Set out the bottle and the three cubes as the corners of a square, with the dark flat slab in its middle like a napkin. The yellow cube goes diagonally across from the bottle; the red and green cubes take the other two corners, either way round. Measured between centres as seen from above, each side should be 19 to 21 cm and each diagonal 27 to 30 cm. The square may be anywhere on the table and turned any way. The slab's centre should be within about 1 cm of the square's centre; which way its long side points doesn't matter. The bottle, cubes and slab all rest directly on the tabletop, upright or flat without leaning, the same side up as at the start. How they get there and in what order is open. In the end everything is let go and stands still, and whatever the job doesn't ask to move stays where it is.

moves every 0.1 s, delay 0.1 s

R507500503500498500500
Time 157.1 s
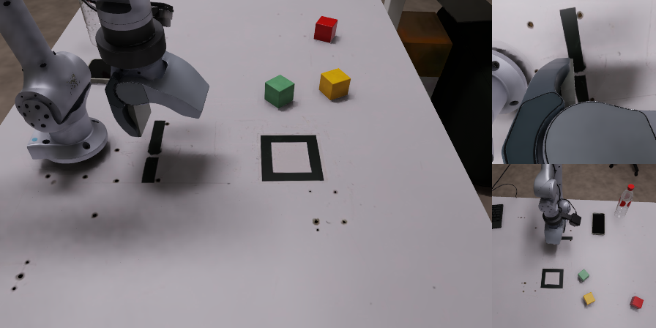C546 R462607376499600508599502488102

R514500507500497500500
R532499516499493500500
R545498523498490500500
R556498529499486499484
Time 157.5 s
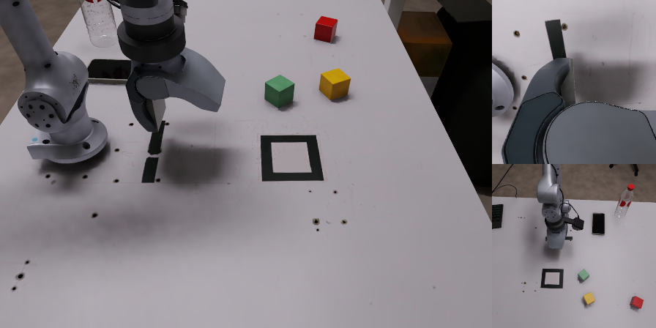C546 R473607382498600506600503496102

R559499531499485499484
R562499532498486499476
R561499532498486500485
R561499532499486499483
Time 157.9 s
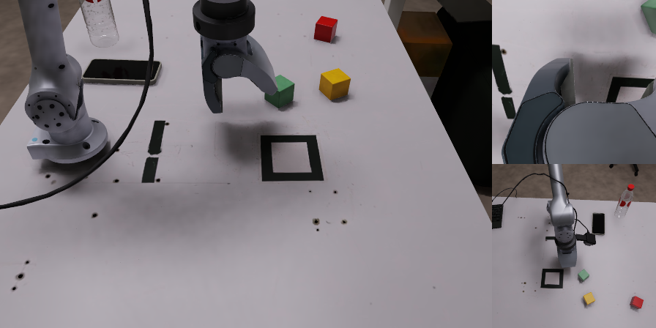C546 R498606394498600504599501517074

R561500532499486499490
R561500532498486499495
R562500532498487499500
R558501530499488499500
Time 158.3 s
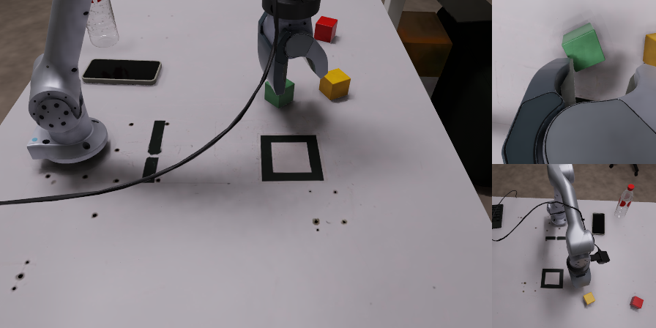C546 R520605405499600501594501534065

R554502527499489499500
R537502519499492499500
R523502513500495499500
R510501505
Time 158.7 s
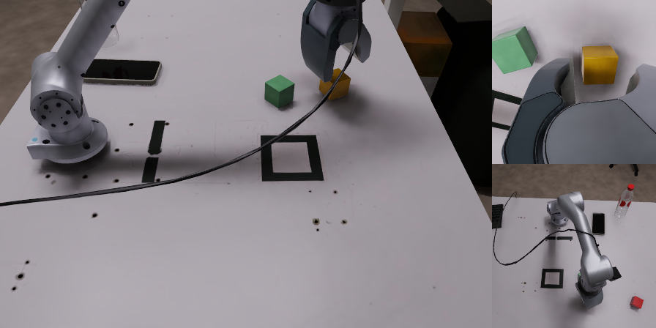C546 R538606415500600500589500546065

R504501502
hold
hold
hold
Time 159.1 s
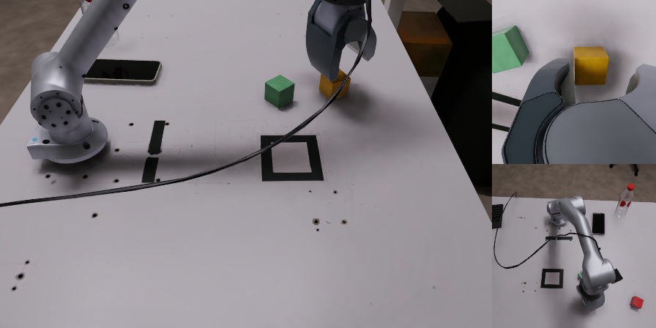C546 R539606416500600500588500547065

R500509500
R500519501
R499525500
R499526500
R499519500
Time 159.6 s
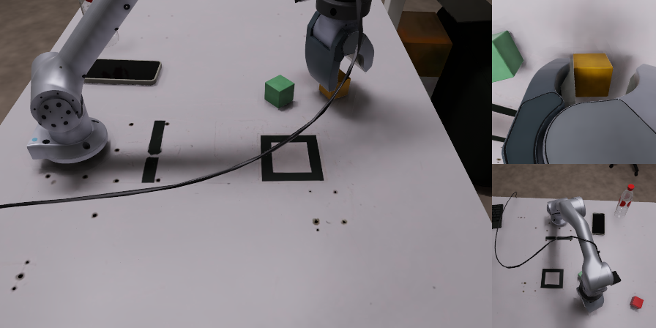C546 R540615416500600500588500547065

R499513500
R501505501500500500467
R502501501500500500467
R502499501500500500479
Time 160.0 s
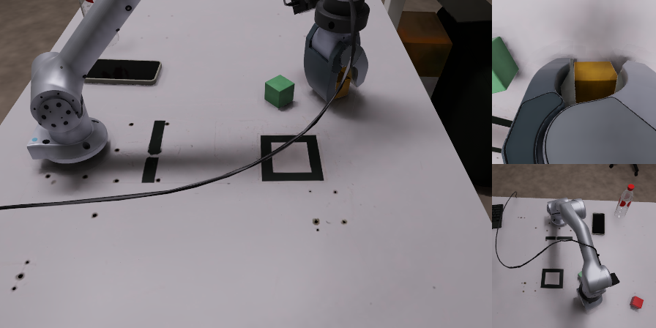C546 R540617416500600500588500547049

R500500501500500500483
R500500500500500500483
R500500500500500500483
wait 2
R500494501
R499489501
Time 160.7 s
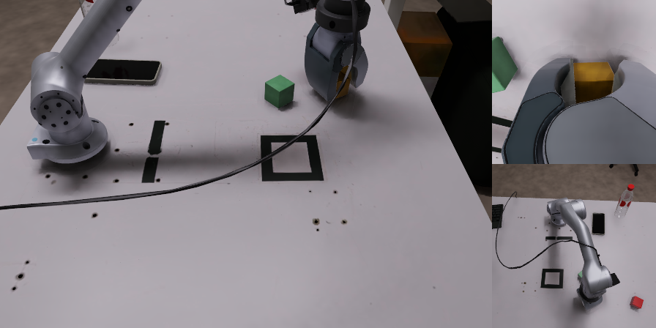C546 R540617416500600500588500547049

R486481508
R472476515500501500490
R453478525499502500490
R442482530
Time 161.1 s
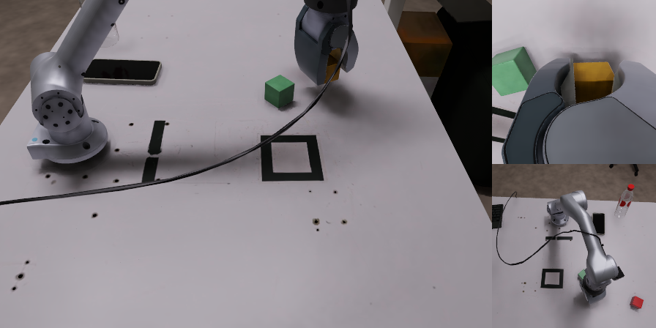C546 R530609421500600500590500544049

R435490534500501500490
R435496532500502500490
R434503531500501500490
R434508531500501500490
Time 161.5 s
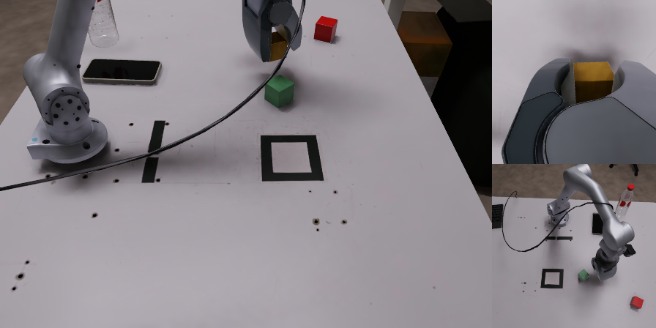C546 R504607434500600500592500540049

R441515526500501500490
R449519522500501500490
R468519513
R483518506
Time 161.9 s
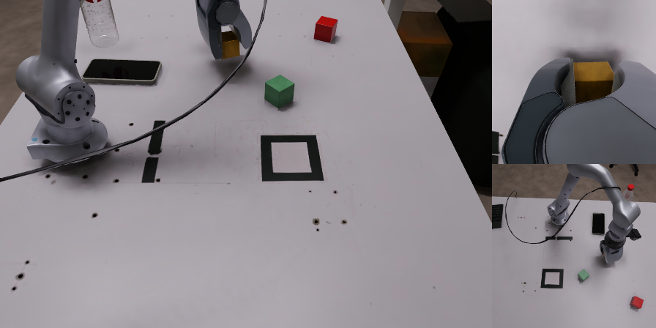C546 R484613443500600500593499538049

R494514501
R497510499
R500504499
hold
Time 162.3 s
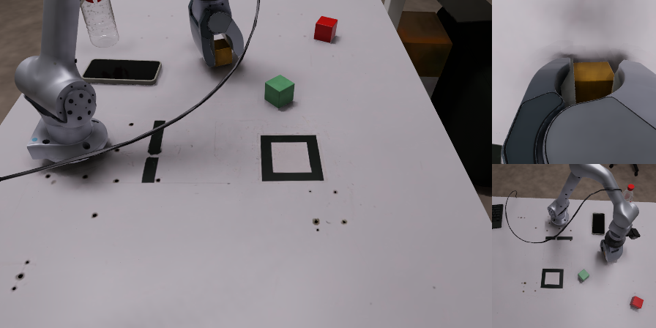C546 R483617444500600500593500538049

hold
hold
R498501499500500500516
R497501499500500500516
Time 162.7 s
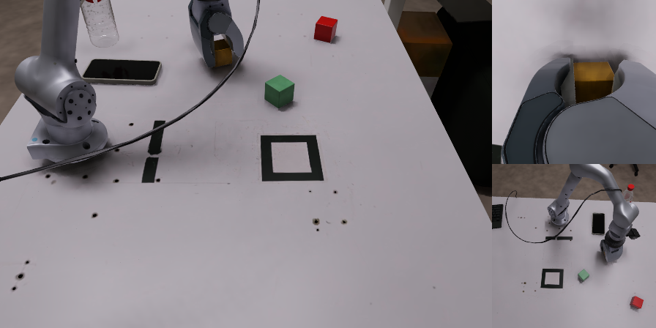C546 R483617443500600500593500538050

R497494499500500500512
R497488499
R502476502501503500500
R508468504502506501500
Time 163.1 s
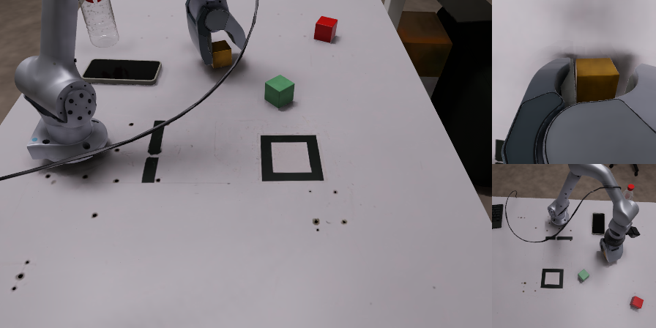C546 R482613443500600499593501536063

R532473516506514501500
R553483524508522502500
R566492527509526501500
R569497528510527500500
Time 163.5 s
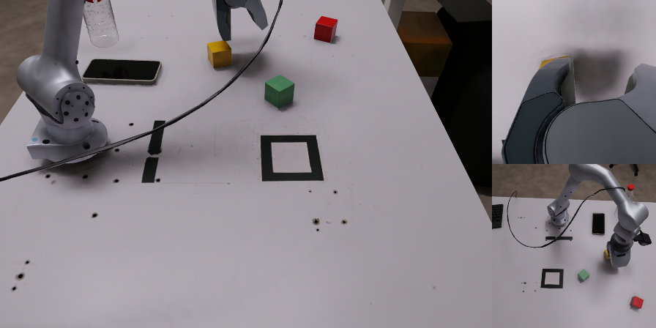C546 R496605450499600508599500514063

R570501529510526499500
R570502528510526499500
R565503527509524498500
R561503525508523497500
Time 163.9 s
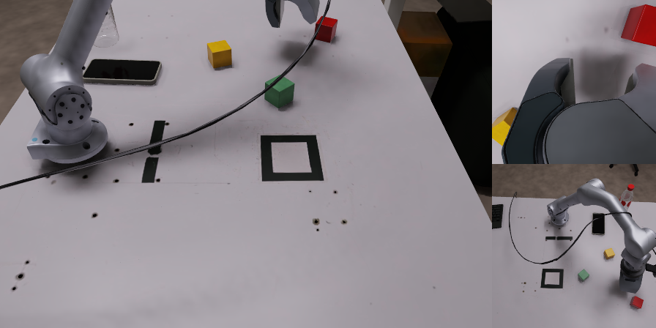C546 R527605464507597523596500471063

R543503518506516498500
R528502511504509498500
R512501505502504499500
R503501501
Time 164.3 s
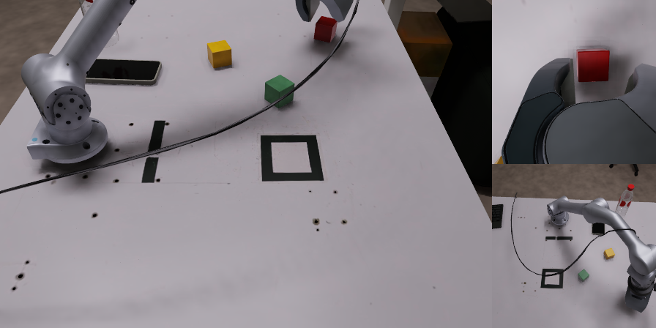C546 R540605470514595528590500456063

hold
hold
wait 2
R503508502
R506516504
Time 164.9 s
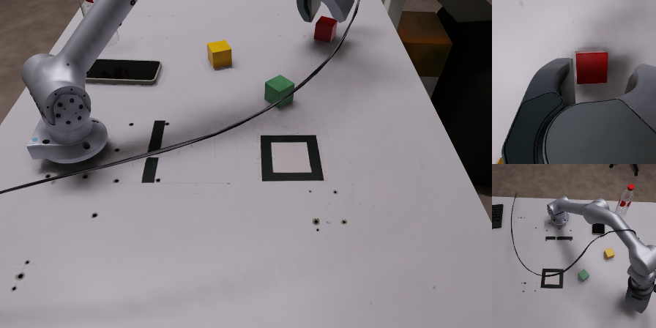C546 R540606470514595528590500456063

R504523505
R503523505
R501518504
R500512504
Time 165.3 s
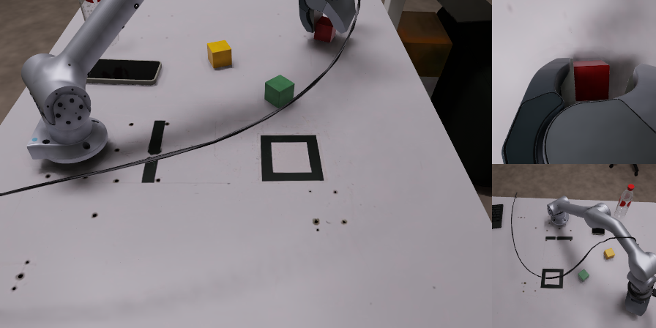C546 R542613472514595528590500456063

R501505502499499500467
R502501499499499500467
R501499499500500500479
R500500499500500500484
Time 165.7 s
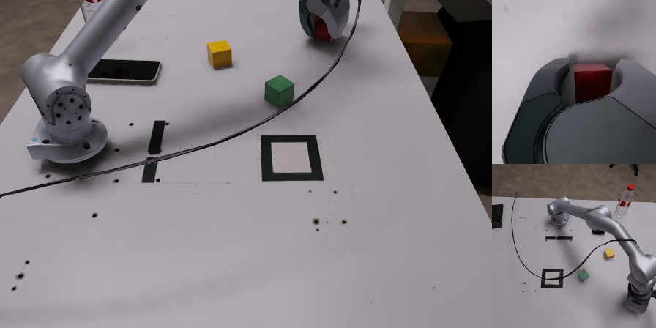C546 R543615472514595528590500456047

R500500500500500500484
R500499501500500500484
hold
hold
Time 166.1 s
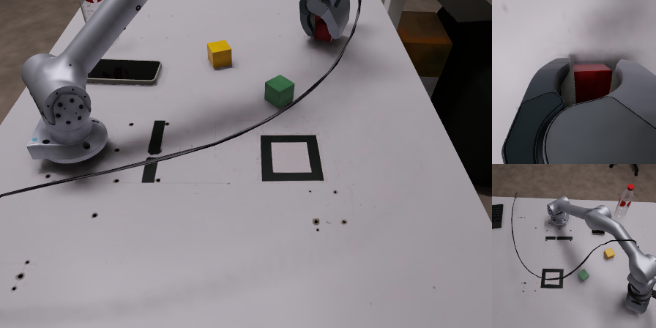C546 R543615472514595528590500456047

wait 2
R499495500
R499491500
R487483504501497500490
R474477507501495500490
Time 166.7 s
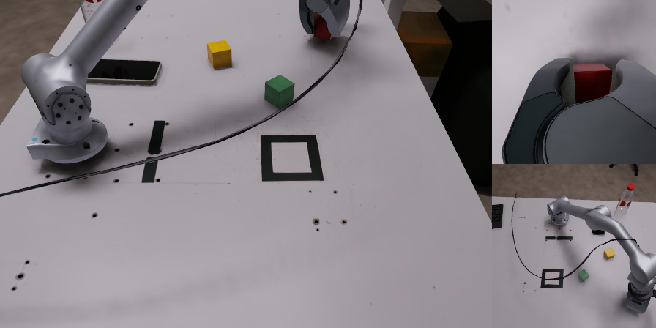C546 R542613472513595527590500456047

R454478511501492500490
R442483513502490500490
R433489514501488500490
R433493514500488500490
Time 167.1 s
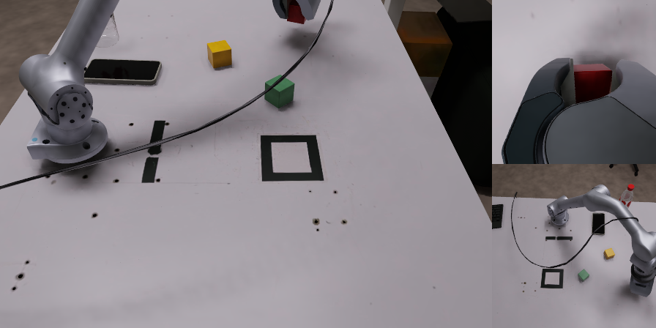C546 R520605476509595531595501469047

R431497514500489500490
R432498514500489500490
R432500514500488500490
R433502514500489500490
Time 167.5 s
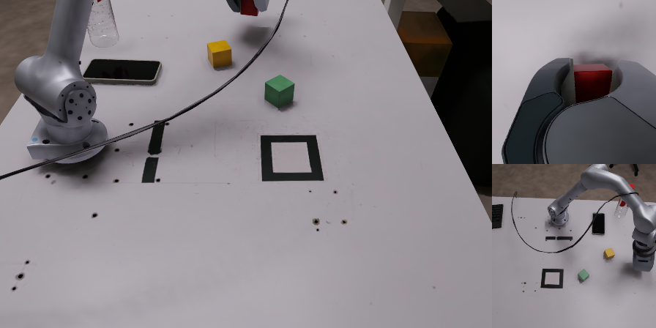C546 R493604482504595532599501484047

R433506513499489500490
R433509514499488499490
R442514512499489499490
R452518509499491500490
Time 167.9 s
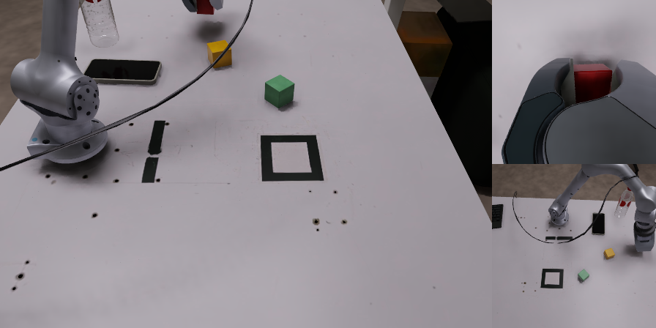C546 R470607486501595532600500497047

R472518505499495500490
R487517502
R497512500
R499509499
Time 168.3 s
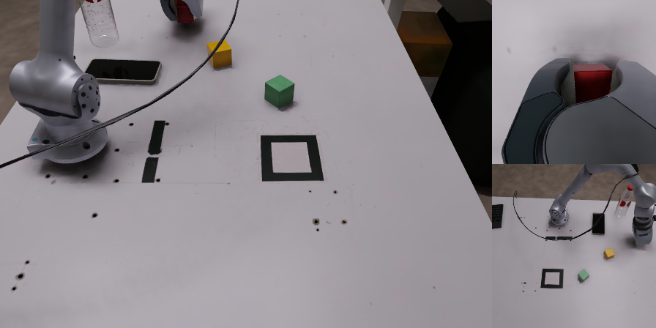C546 R460614488499595531600500503047

R500504500
hold
hold
hold
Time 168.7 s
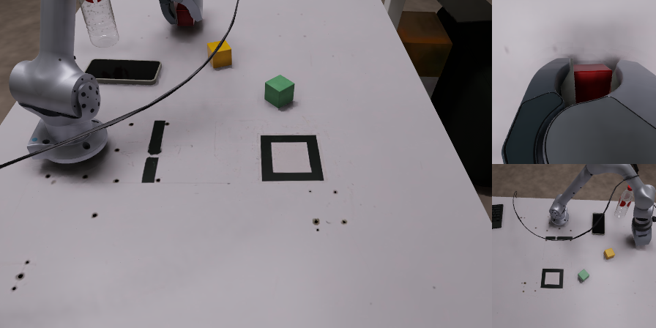C546 R460615488499595531600500503047

R498500500500499500517
R497500500500499500517
R497496498500500500513
R497491497
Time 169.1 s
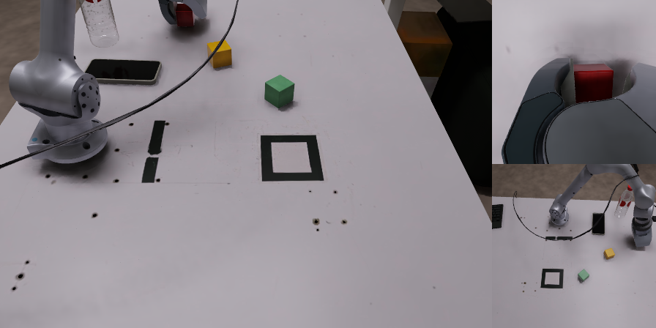C546 R459615488499595531600500504062

R495482490500497500500
R493474484500495500500
R489478466499483502509
R485486450498471504509
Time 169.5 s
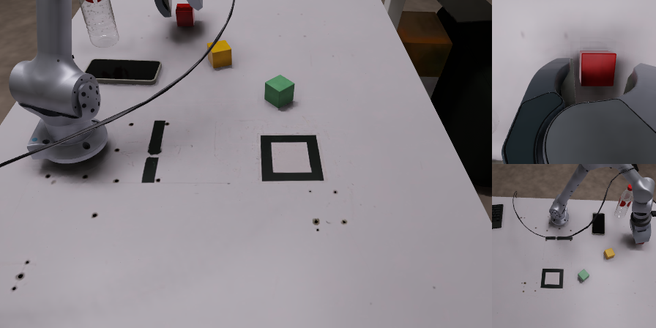C546 R456608483496595530599501513064

R486493439495466505517
R485496436494463504513
R484499436492462503516
R482500436490461503509
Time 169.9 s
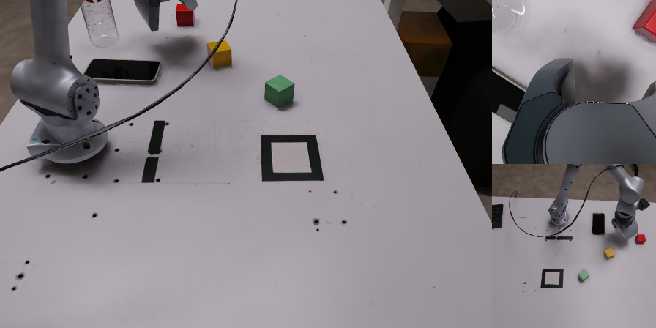C546 R448605455476596512573510568086

R479503440487460501505
R476504443484459498500
R473505455482462495500
R472507465481465492500
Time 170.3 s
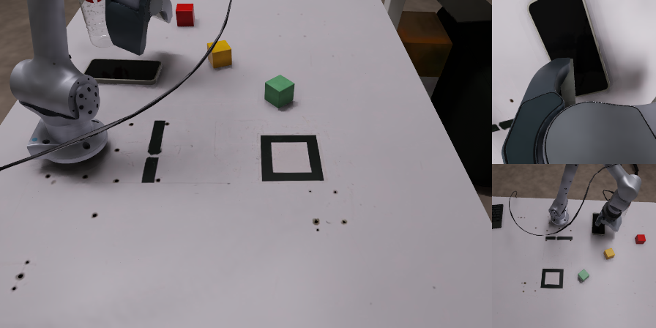C546 R440607431482596477526527593091

R478506478486475493500
R485503487491484495500
R493501494496492498500
R497501498
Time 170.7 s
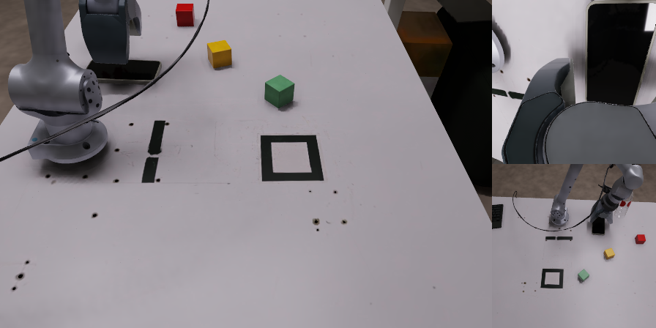C546 R434609425498592461504539592091

hold
hold
hold
R500509499
R500519499
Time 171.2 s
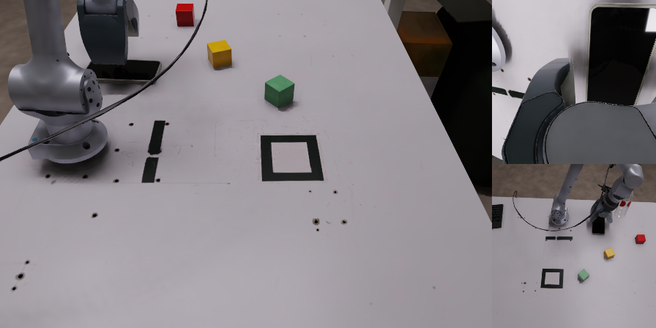C546 R434610425498592461504539592091

R500523498
R500524498
R500517499
R500510499
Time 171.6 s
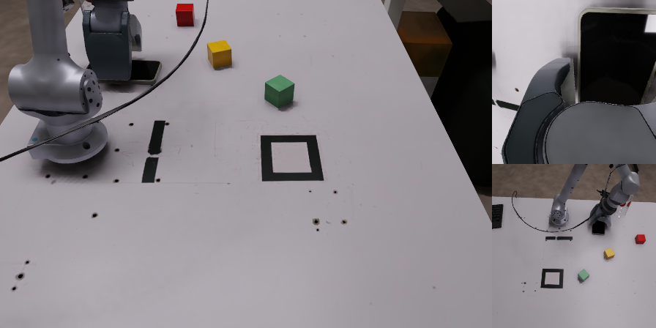C546 R434619425498592461504540592091

R500504501500501500490
R500501501500501500490
R500500502500500500469
R501500503500500500475
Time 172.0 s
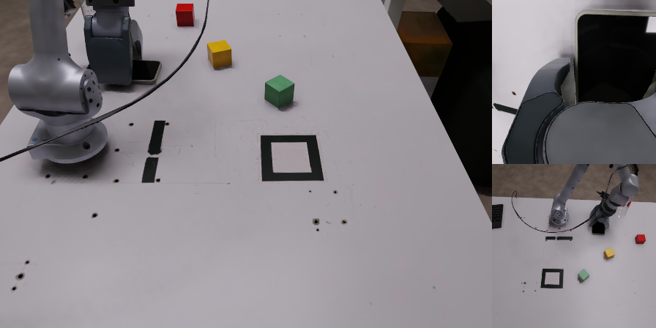C546 R434620425498592461504540592078

R500500501500500500484
R500500501500500500484
R500500501500500500484
hold
R501494500
R501489500500501500490
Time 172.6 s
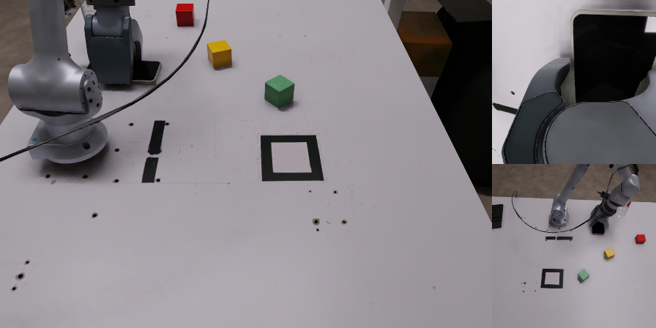C546 R434619426498592460504540592074

R513483505503515504490
R525479510505528508490
R533485526504540506490
R533492541502547503490
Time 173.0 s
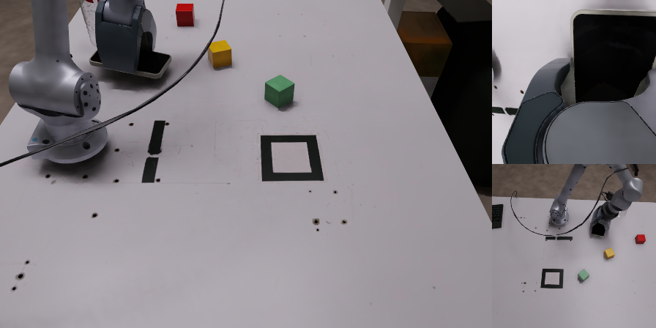C546 R441612431478592468533538586074

R520503549497538498490
R508510551493527494490
R499515535495512496490
R498517517498503498490
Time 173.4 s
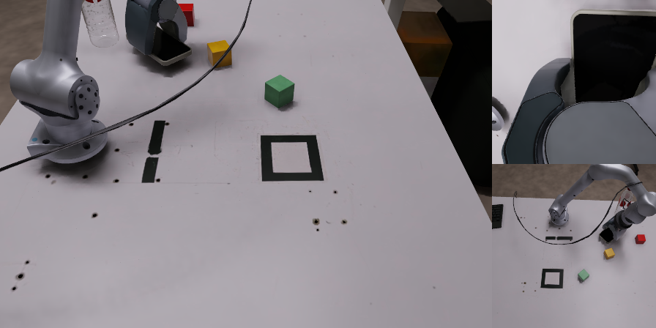C546 R446616449471592474567539563074

R498513505
R499508502
R500503499
hold
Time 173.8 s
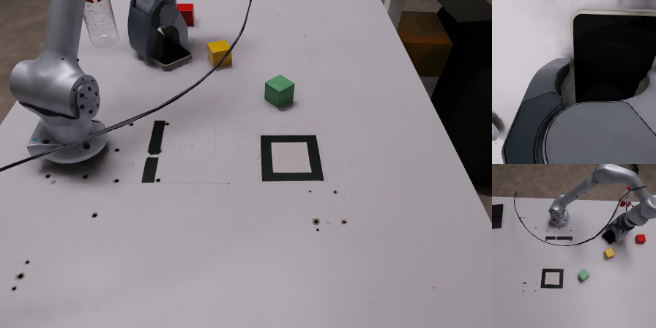C546 R446620450471592473568539562074

hold
hold
hold
R499500499500500500517
R498500499500500500517
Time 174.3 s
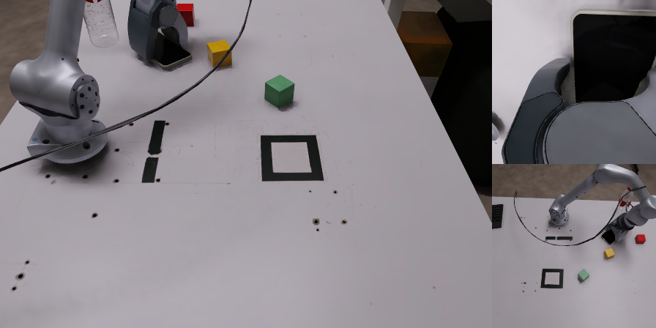C546 R446619450471592473568539562075

R498494499500500500513
R498489499
R509482493502500499500
R520477486503500497500
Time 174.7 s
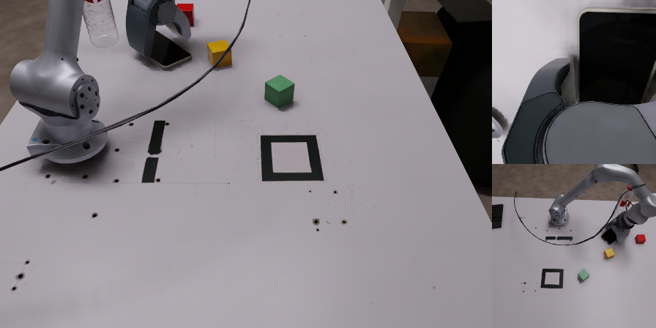C546 R446616449472592474568538563089

R539479475504500494487
R552484467506500492487
R558489463507502492482
R558493463507502493489
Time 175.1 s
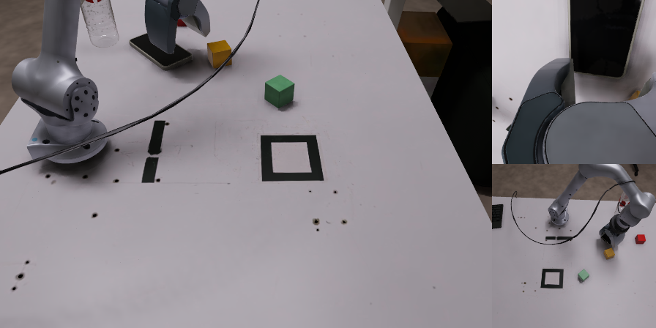C546 R465609437482597482570526567073

R559496462506502493490
R559496461506503493495
R559497461507503493500
R559498461507503493500
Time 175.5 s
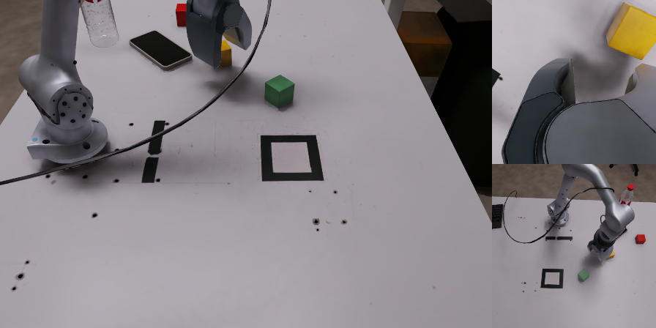C546 R490607423492599492572512569063

R554498463505503494500
R552498466505503494500
R537500476504503496500
R523500484503502498500
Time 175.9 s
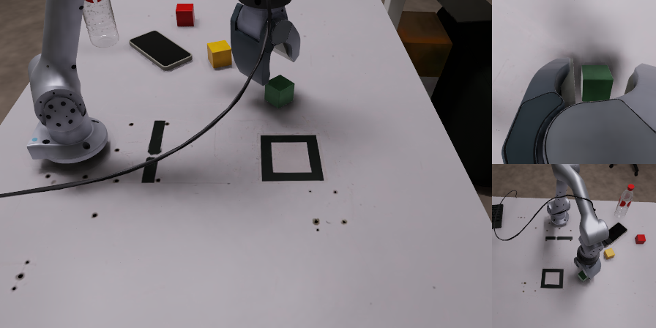C546 R510606410499600499574501567063

R510500493
R504500498
hold
hold
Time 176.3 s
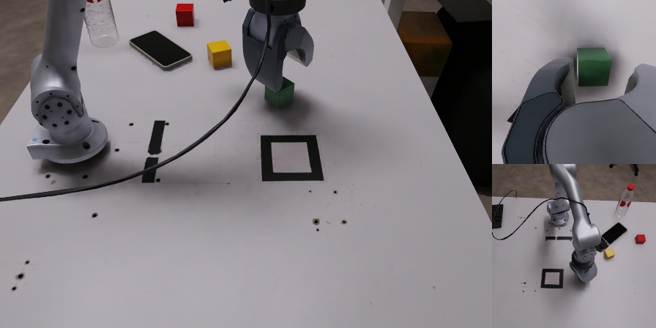C546 R512606408500600500574500567063

R502509502
R504518504500501500500
R500524502
R499525501
R498519499
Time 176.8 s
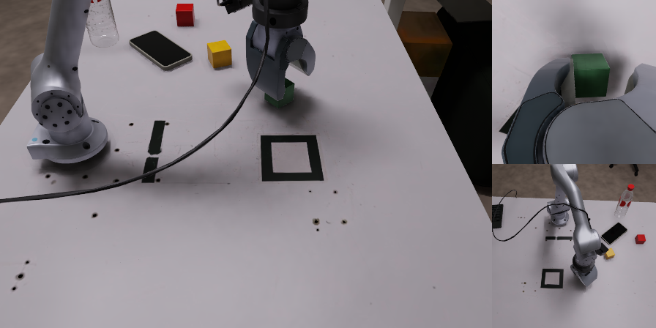C546 R514614409501600501575499566063

R498513499
R500505501500500500467
R501501502499500500467
R501499501499500500480
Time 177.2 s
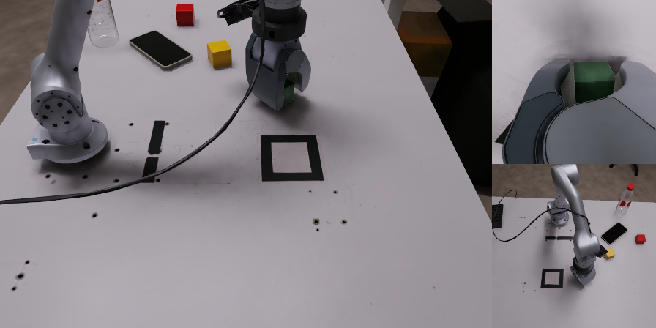C546 R514617410501600500575499566047

R500500501500500501483
R499500500500500501483
R499500500500500500483
hold
